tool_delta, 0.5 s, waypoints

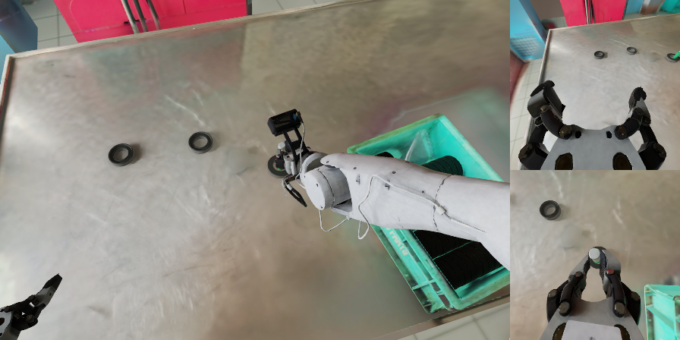R 73 669 441, -33 62 71, 91 0 42, 17. L -421 578 114, -2 24 97, 100 1 2, 120. Camera 791, 0 87 50, 100 0 0

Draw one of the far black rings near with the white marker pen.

R521500483500500500483
